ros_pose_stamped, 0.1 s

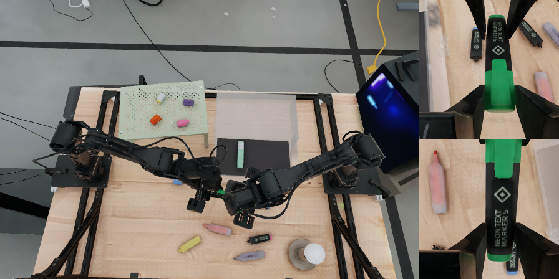R -110 -89 133, 8 24 -97, 96 -28 1, 23. L -88 -11 141, -20 -66 -72, -96 27 2, 25. Camera -292 5 1032, 40 2 -91, 3 -100 -1
right_pose: {position: {x: -0.1101, y: -0.0886, z: 0.1326}, orientation: {x: -0.792, y: -0.597, z: -0.106, w: 0.072}}
right_gripper: {position: 0.0235}
left_pose: {position: {x: -0.0880, y: -0.0115, z: 0.1408}, orientation: {x: 0.561, y: -0.738, z: 0.220, w: 0.303}}
left_gripper: {position: 0.0250}

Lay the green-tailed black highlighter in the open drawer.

right_pose: {position: {x: -0.1102, y: -0.0882, z: 0.1325}, orientation: {x: -0.793, y: -0.595, z: -0.111, w: 0.075}}
right_gripper: {position: 0.0000}
left_pose: {position: {x: -0.0859, y: -0.0060, z: 0.1416}, orientation: {x: 0.559, y: -0.738, z: 0.221, w: 0.306}}
left_gripper: {position: 0.0000}
